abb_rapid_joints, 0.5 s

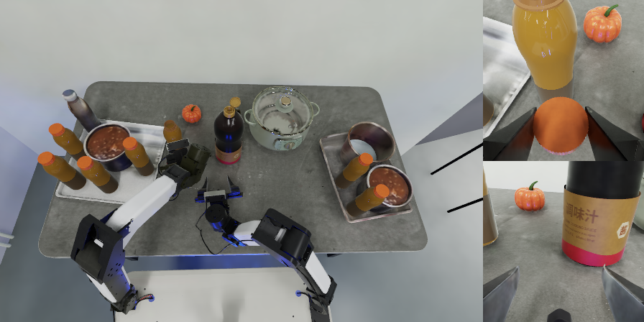R joints 57 126 54 57 50 9, 382 27 59, 98 9 -19, 10 -100 2, 70. L joints -33 105 77 -25 -39 -36, 446 145 136, 72 27 -64, 32 -95 -3, 40. Camera 6 0 949, 45 -6 -89, -3 -100 5
T_ROB_R: MoveAbsJ [56.7,125.7,54.5,57.3,50.2,9.3], vmax, fine, tool0;
T_ROB_R: g_MoveTo 70.2;
T_ROB_L: MoveAbsJ [-32.6,104.5,77.4,-24.5,-38.6,-36.5], vmax, fine, tool0;
T_ROB_L: g_MoveTo 40.3;

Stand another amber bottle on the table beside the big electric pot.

T_ROB_R: MoveAbsJ [42.6,89.7,42.0,20.6,41.2,18.5], vmax, fine, tool0;
T_ROB_R: g_MoveTo 69.0;
T_ROB_L: MoveAbsJ [-28.8,115.7,63.5,8.7,-30.0,-24.9], vmax, fine, tool0;
T_ROB_L: g_MoveTo 0.0;
